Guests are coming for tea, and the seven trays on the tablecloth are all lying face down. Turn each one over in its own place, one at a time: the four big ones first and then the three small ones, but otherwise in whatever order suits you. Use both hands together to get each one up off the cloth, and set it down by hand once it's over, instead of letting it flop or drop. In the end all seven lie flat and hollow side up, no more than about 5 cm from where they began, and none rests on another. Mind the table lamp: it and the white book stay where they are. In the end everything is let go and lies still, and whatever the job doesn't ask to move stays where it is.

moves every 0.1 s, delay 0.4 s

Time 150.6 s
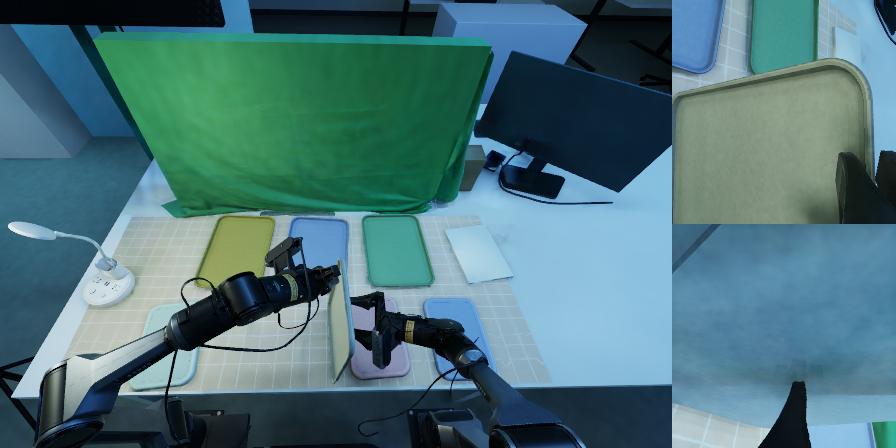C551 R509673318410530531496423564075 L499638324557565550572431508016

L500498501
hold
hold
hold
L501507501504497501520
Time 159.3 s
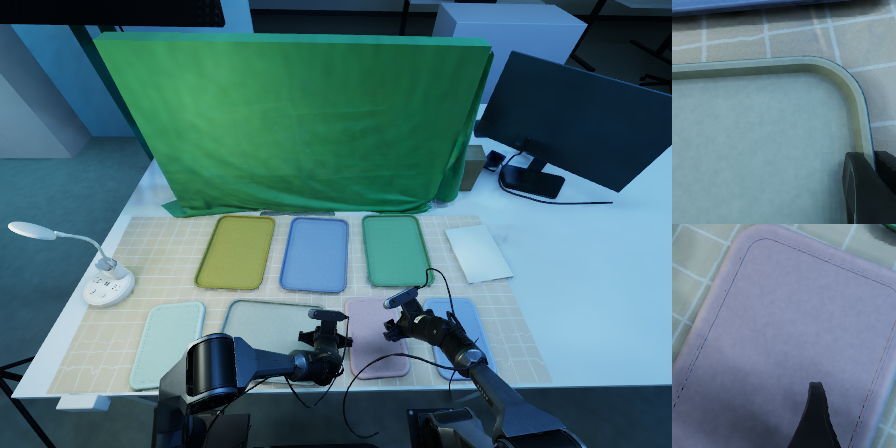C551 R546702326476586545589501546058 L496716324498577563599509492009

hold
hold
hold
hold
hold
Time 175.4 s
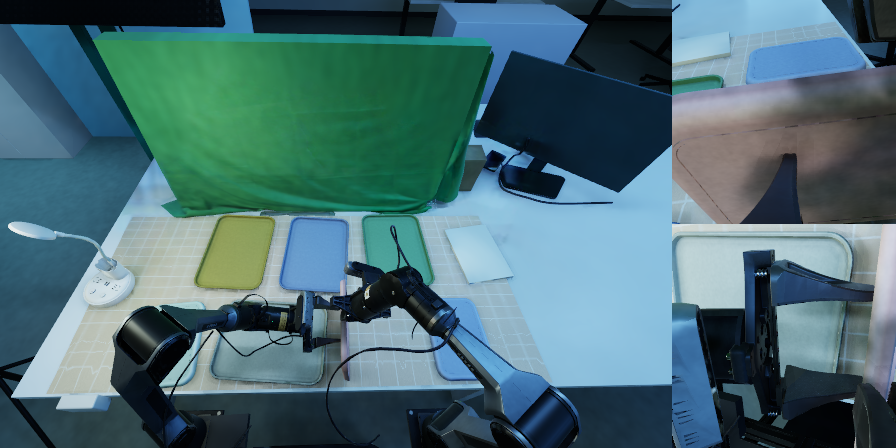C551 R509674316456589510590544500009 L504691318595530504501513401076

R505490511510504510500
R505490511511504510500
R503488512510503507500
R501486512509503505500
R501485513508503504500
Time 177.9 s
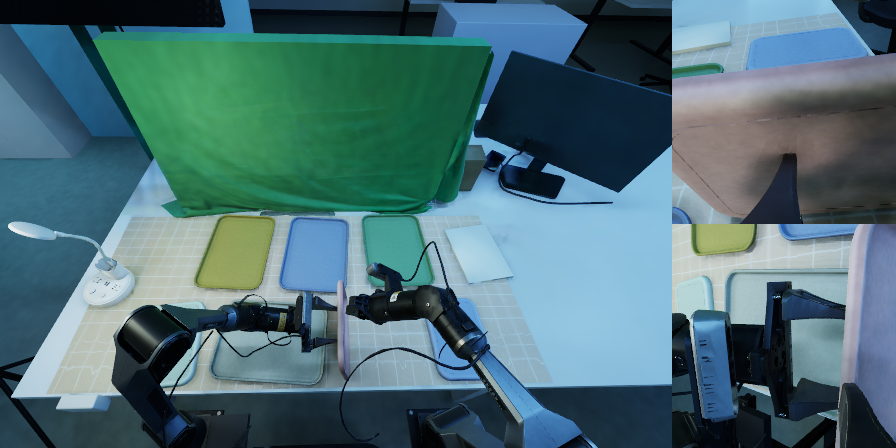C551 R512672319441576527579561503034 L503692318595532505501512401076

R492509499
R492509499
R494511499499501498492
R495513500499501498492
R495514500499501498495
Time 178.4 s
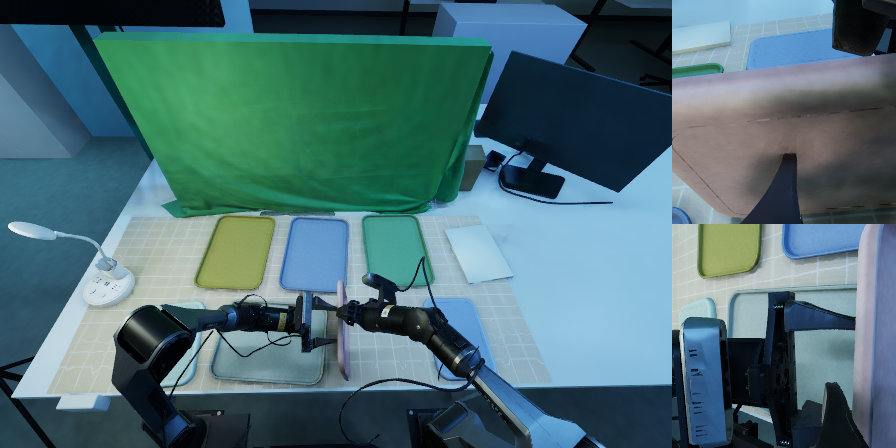C551 R508676319441572536578563502042 L503692318595532505501512401076

R495515499
R496514499
R499513499
R501511499
R502510498
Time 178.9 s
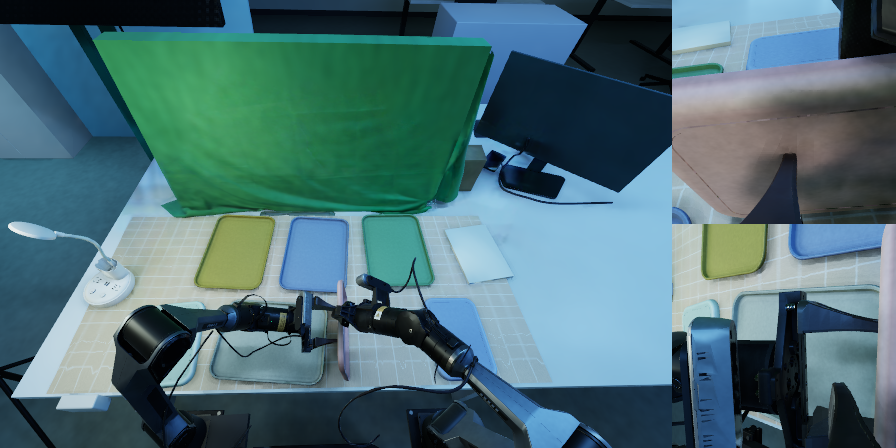C551 R505677319441572537577563502035 L503692318595532505501512401076

R502510498
R502510498498500498465
R501508498498500498465
R501505499499500499480
R500501500500500500494
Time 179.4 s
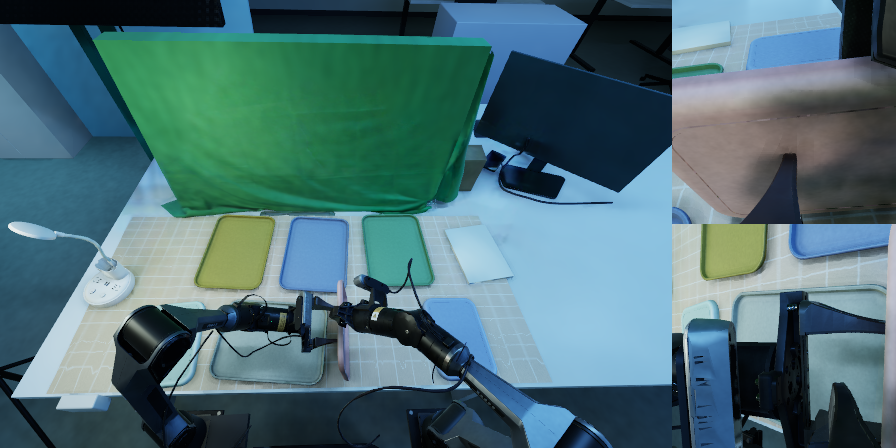C551 R504678319441572537578563501035 L503692318595532505501512401076

R499499501501500500494
R499498501501500500495
R499498501
R500498501
R500498501
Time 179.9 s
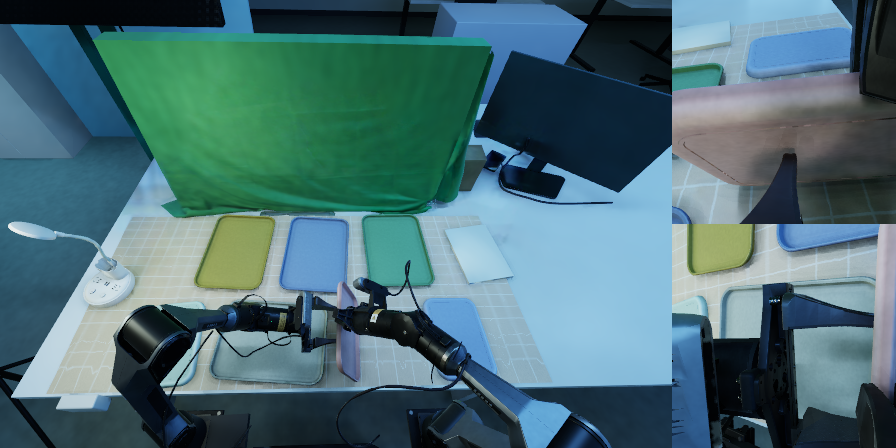C551 R505681319443574536579561500006 L503692318595532505501512401076

R500498501
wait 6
R499491500 L501500500
R500483500 L502500500
R501487499500499497495 L487500500
R503495497499498493495 L472500500
R503502496499498493495 L473499499
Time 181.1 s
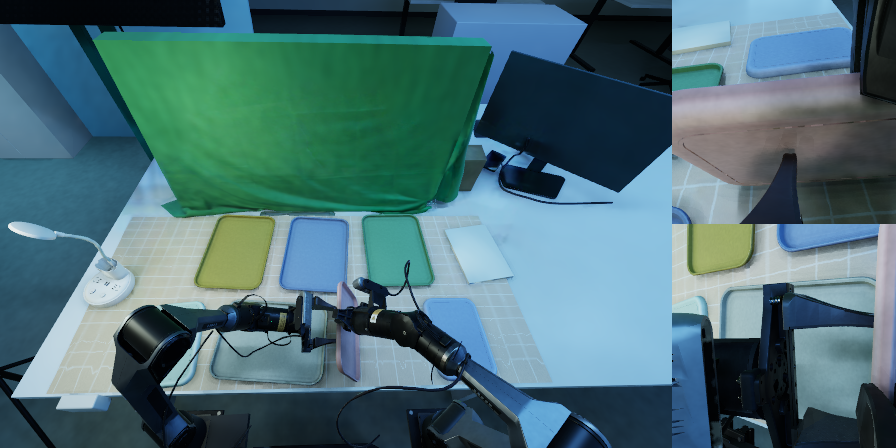C551 R505680319443574536579561500006 L503692318595532505501512401076

R505507497498498489495 L471493500505495501500
R506511497498498486495 L469490500509490503500
R508514498498498482495 L464491502512485506500
R509516498498499481495 L462494506513482509500
R509517499499499481495 L460496508514480510496
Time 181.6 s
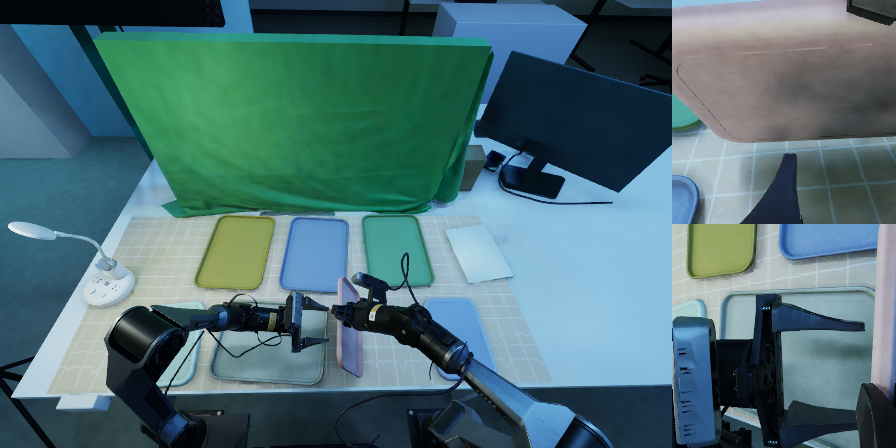C551 R505677319447576537583556502006 L495693318594533507503510401076

R510518499499499481495 L459497509513480511500
R510519500499499481495 L457499508513480511500
R510521500499499480495 L456499508512480512500
R511521500499499480495 L454500508511480512500
R511522499499499480495 L452500508510480512500
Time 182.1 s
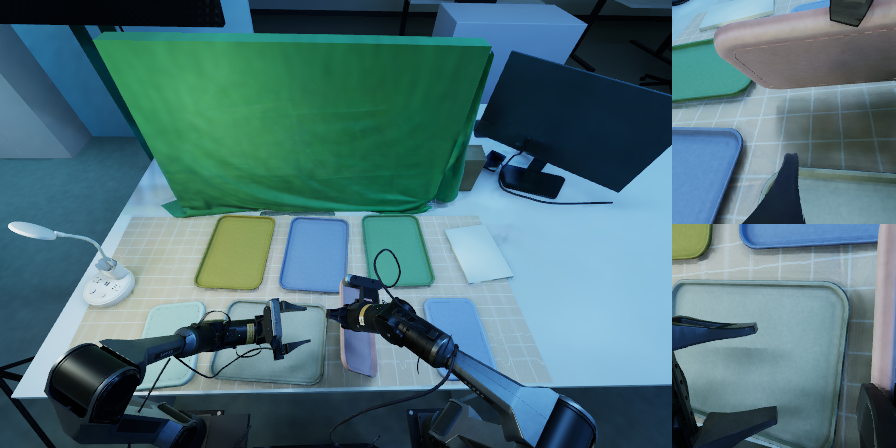C551 R507682319466587536593535504006 L480690317586540532522529407073

R510515499499500486495 L466500506507486508500
R510516499499500486495 L467501505505486508493
R510519500500500485495 L462500505505484509493
R509517499500500486495 L467501504504486507500
R510519499500500485495 L464503504503485508500
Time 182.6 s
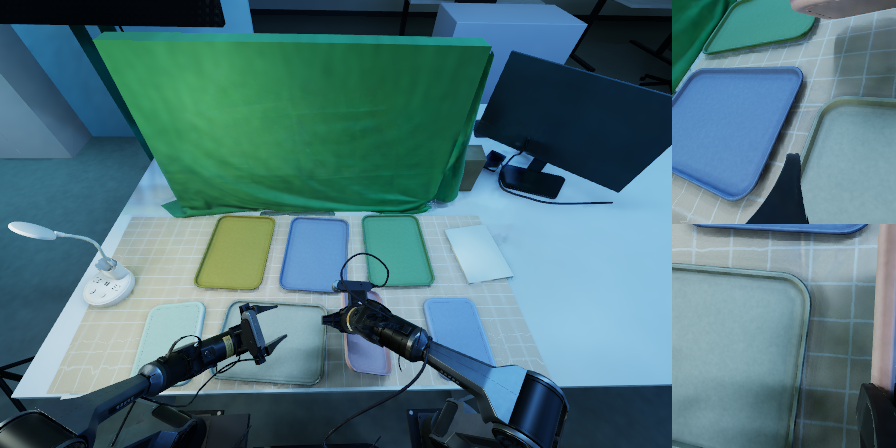C551 R510689320486592536599513506006 L463690319567546558538546420072

R511521500499500484495 L460502504503483508500
R511519500499500486495 L465502503502485507500
R511524499499501487495 L463503503499484507500
R509530498500501488495 L460503503498483507500
R508527498500501490495 L466503502498485506500
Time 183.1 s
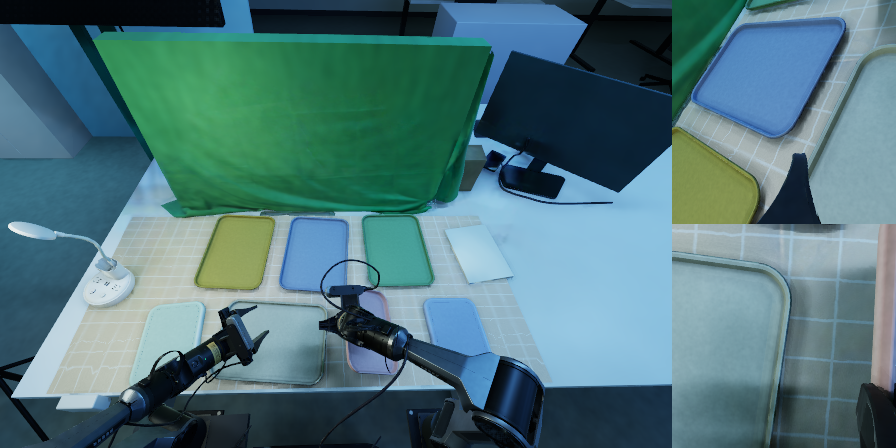C551 R510695320499593537600498509006 L450690320550548573548555431066

R509531497499501492495 L468504501497486505494
R509532497499501494495 L470504501496487504494
R509533497499501494495 L471503501496487504500
R509527497499500495495 L478501501497490503500
R509520497499500496496 L481499502497491501500
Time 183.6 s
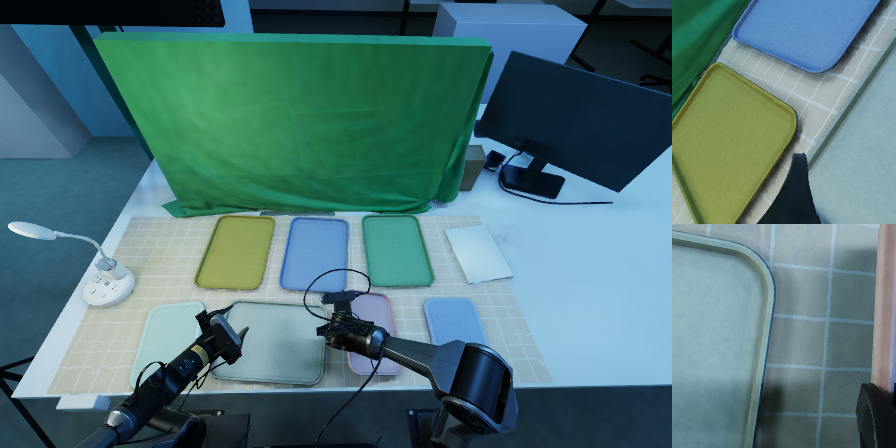C551 R511704321510592537599486508006 L436691321529552580556559441063

R509515496499500496496 L483497503497491500500
R509513496499501496496 L485496503498492500500
R508513495499501496497 L487496503498493500500
R509513495498501497497 L488496503498494500500
R509512495498501497497 L489496503499495500500
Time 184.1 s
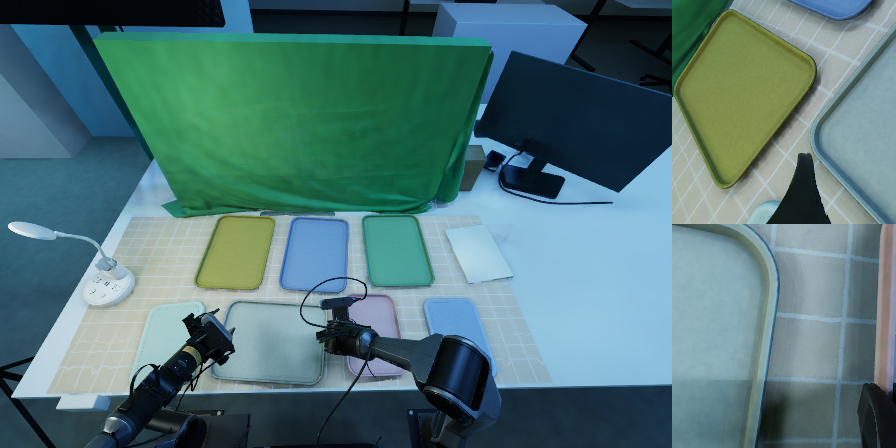C551 R511712321512592538598484508004 L427694320515559579560558445060

R508513495498501497497 L489496503499495500500
R508514495498501497497 L490496503499495500500
R508513495498501497497 L493495503499497500500
R508511495498501498496 L496495503
R508511494498501498496 L498495502
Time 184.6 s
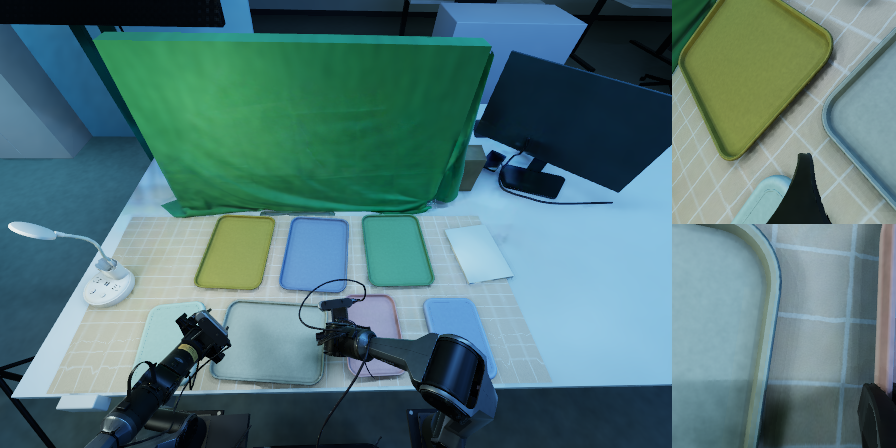C551 R511714321513591538598482508004 L422694320508562578565556449060

R508510494498501498496 L498494502
R508510494498501498496 L498495502
R507509495498502498496 L499495503
R506506496498502498496 L499496502
R505504497 L499497501
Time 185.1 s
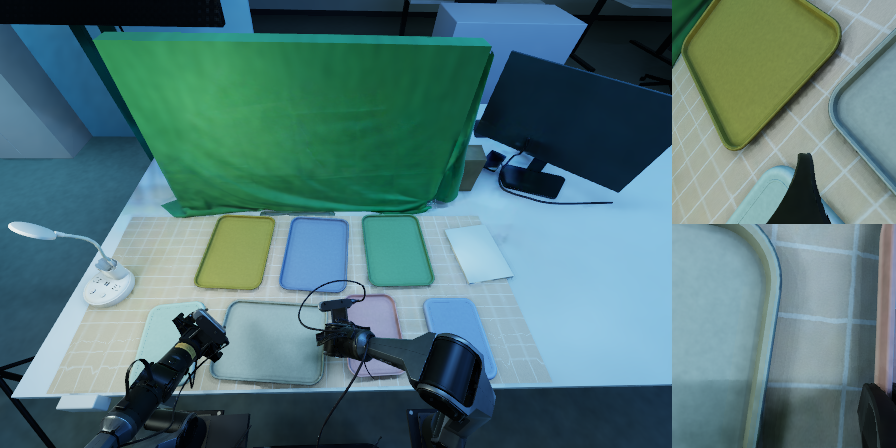C551 R512715321513591539598482509004 L421694320506563578566556449060

R504502498
R504501498
R502500499
R502500499
hold
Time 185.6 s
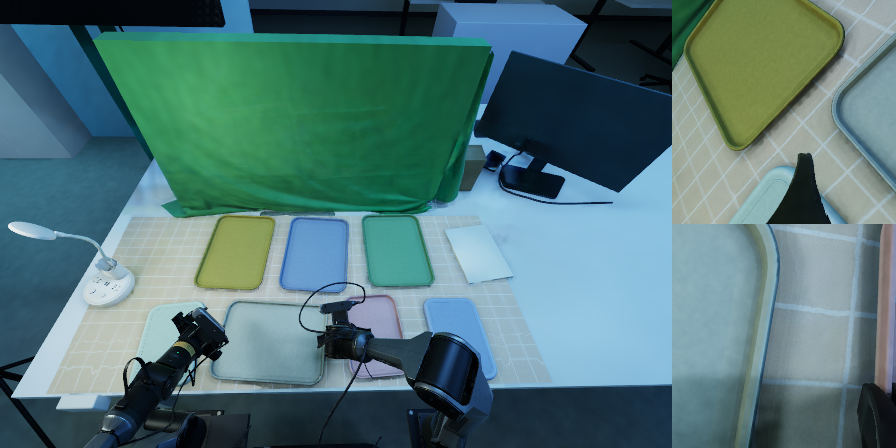C551 R513717320515591538598480510005 L421693321506563578566556450060

hold
hold
hold
hold
hold
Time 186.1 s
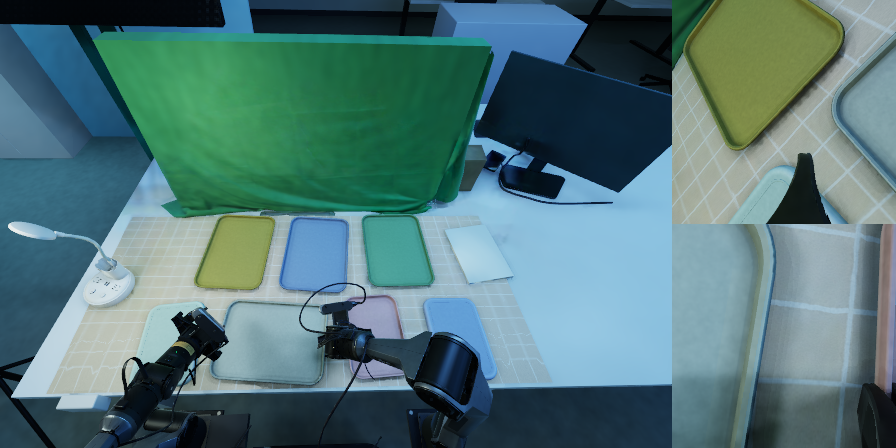C551 R513717320515591538598480510005 L421693321506563578566556450060

hold
hold
hold
hold
hold
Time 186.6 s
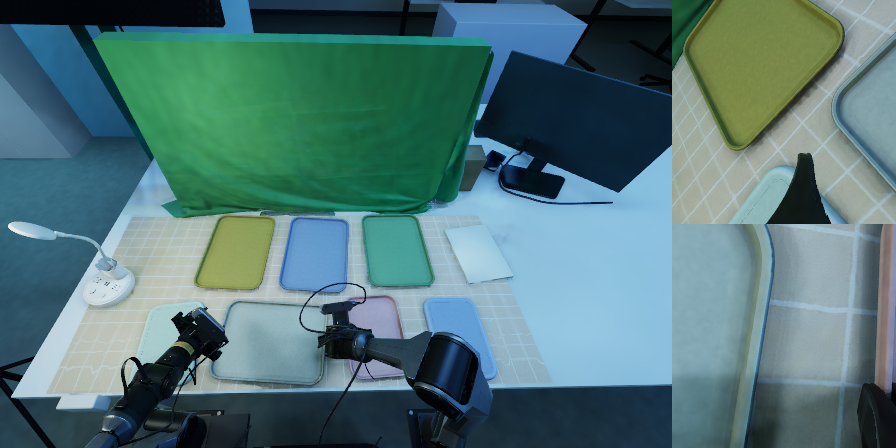C551 R513717320515592537598480509005 L421693321506563578566556450060

R499499501500500501521 L494500501499497500500
R499499501500500501521 L487500501497493500500
R496484505505498503514 L480501500494490500500
R492469511509495505500 L477503500492488500500
R490457513512495508500 L476504499490487499500
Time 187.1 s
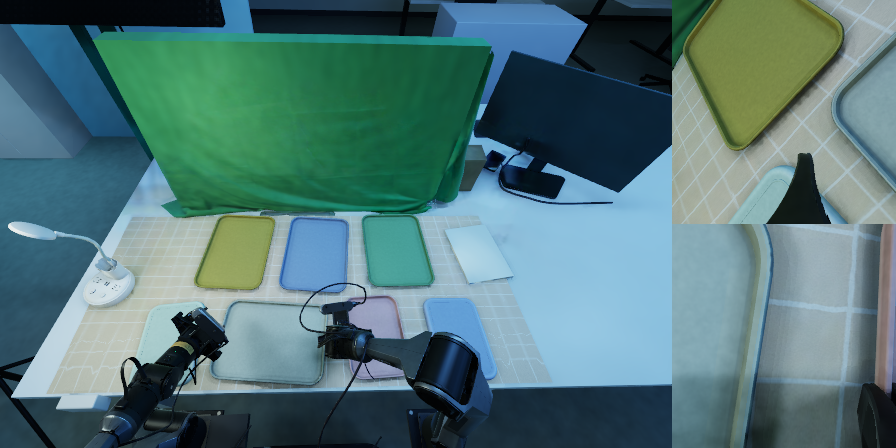C551 R513717320515592536598481507010 L420693321506563578566556450060

R491451513514495509500 L476506499489487498500
R495464510511495505500 L484507498492492499500
R484476507506490501500 L486507498492493498500
R471485506501485499500 L486507498492493498500
R465486506500483499500 L486507498492493498500
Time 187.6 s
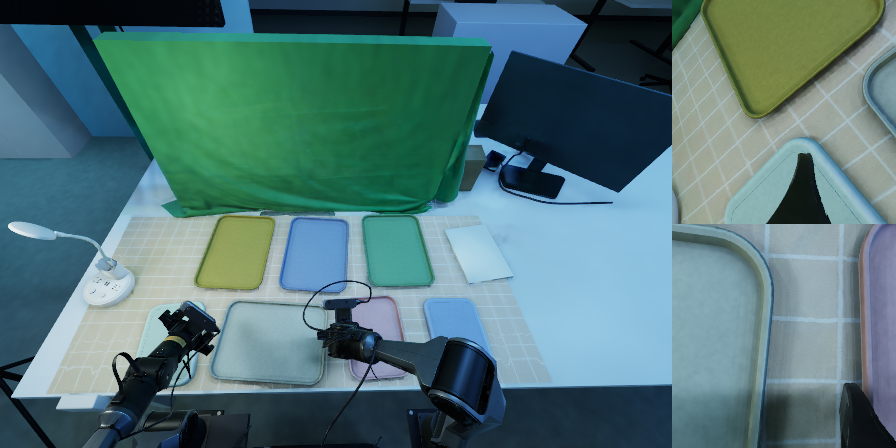C551 R511708322506590543600492503024 L411691322494568573575552458060

R460488505499481500493 L486508498491493497500
R457491504498480500493 L485508498491492497500
R459492504499481500500 L487507499491493497500
R457492504499480500495 L486507498491493496500
R454492504499479501500 L485508498491492495500
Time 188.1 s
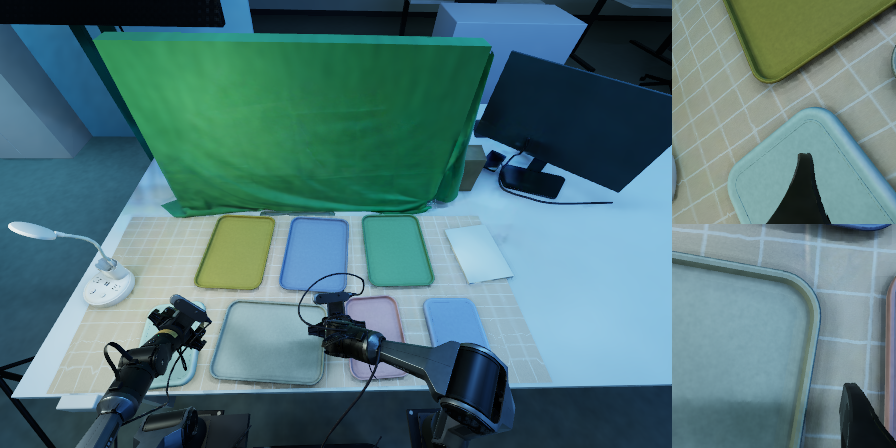C551 R501703323498590544599496514021 L405692322488574566581546463060

R457492503500480501500 L487508498492493495500
R456492503501479502500 L487508498492493495500
R454492503501478502500 L486509498492492494500
R457492504502480503500 L488508498492493494500
R455492504502479503494 L487508498492494494500
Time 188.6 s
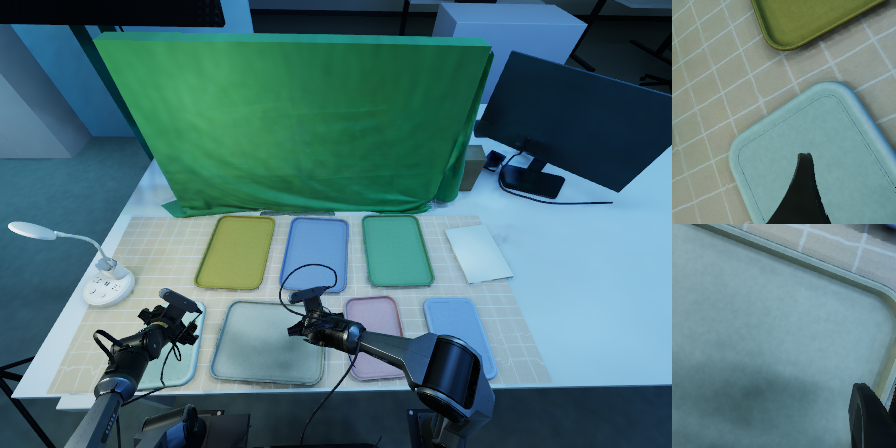C551 R486703324488592538594499534014 L398694322485581556586539468060

R453493504503478504494 L486509498492493493500
R457492503503480504500 L488509498493494493500
R456492503504480505500 L488509498493494493500
R453492503504479505500 L487509498493494492500
R457492503505480505500 L489508498494494492500
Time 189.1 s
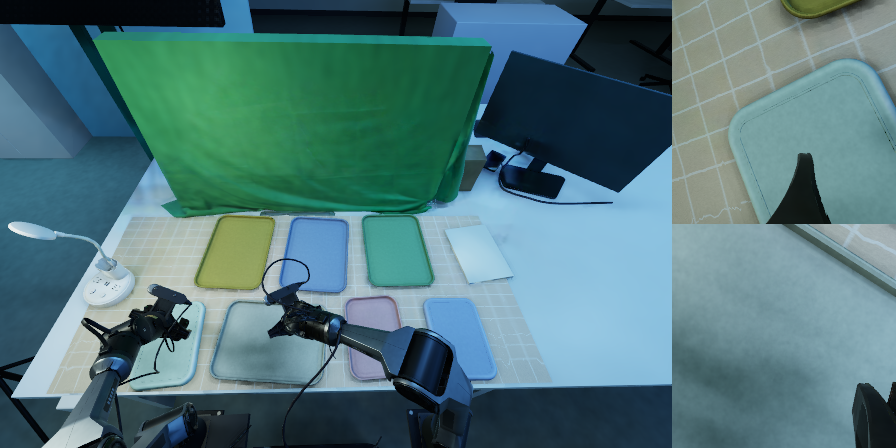C551 R470703324478592531585502553007 L392696322485587547592529475060

R456492503506480506493 L488509498494494491500
R453492503506479507493 L487510498494494490500
R458491503506481506500 L489509498494495491500
R456491502507480507500 L488509498495495491500
R453492502508480508500 L487510498495494490500
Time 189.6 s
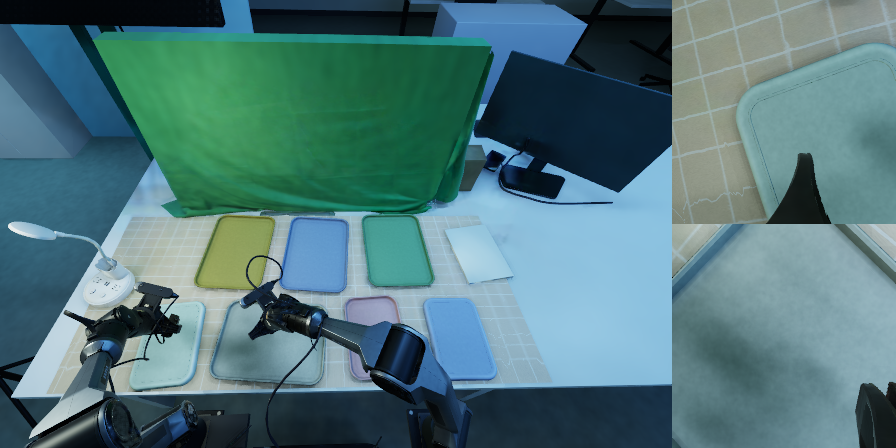C551 R455705325467591525572507569000 L385697322489591540597519483060

R459491502508482507500 L489509498496495491500
R458491503509481508500 L489510498496495489500
R455491503510480509500 L487510498497495488500
R461491503509483508500 L490509498497496489500
R459491502510483509500 L489510499498496489500
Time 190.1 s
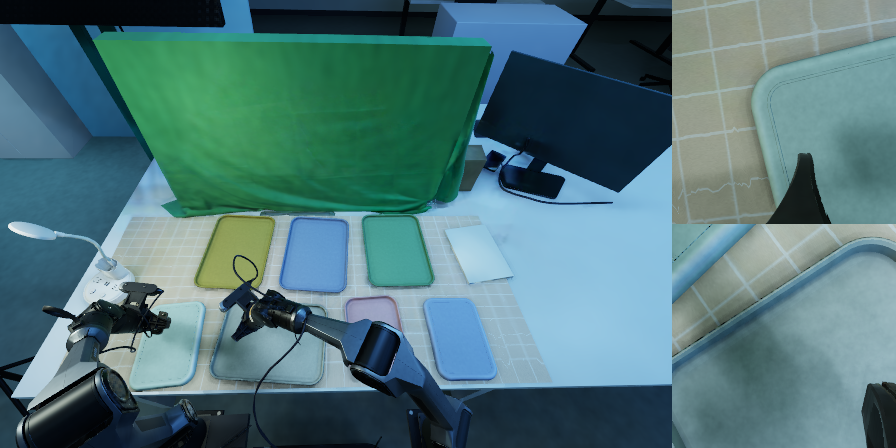C551 R439707325455587519555510583000 L378700322496594534599507492060

R457491502511482510500 L488510499498495488500
R462490502511484509500 L490510499499496489500
R466490501511485508500 L492509499499497490500
R469489501511487508500 L493509499500498490500
R472488501511488508500 L494508499500498491500
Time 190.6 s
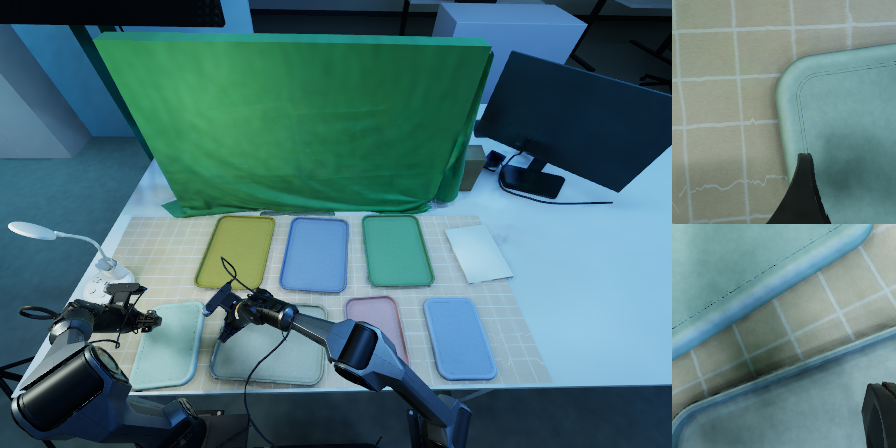C551 R424709326444582514537510592000 L371702322505594533600494500060

R476488501510489507500 L496507499500498492500
R479488501509491507500 L498506499500499493500
R484486501508493505500 L501505499500500494500
R486486501508494505500 L501505499500500495500
R486486501508494505500 L501505499500500495500
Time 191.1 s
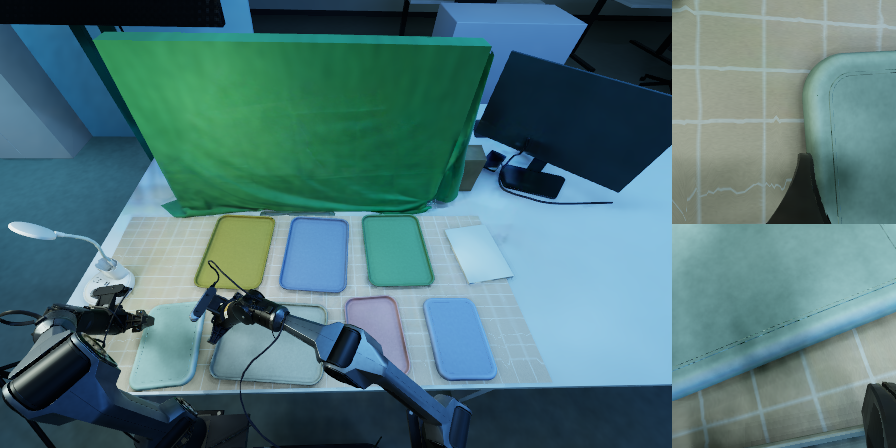C551 R414711326436576511524506597000 L366705322513593534599484506060

R485487501508493505500 L500506499500500495500
R484487501508493506500 L501506499500500494500
R485487500508493505500 L501506499500500494500
R488487500507494504500 L502505499499500495500
R491485501507495504500 L504504499499501496500
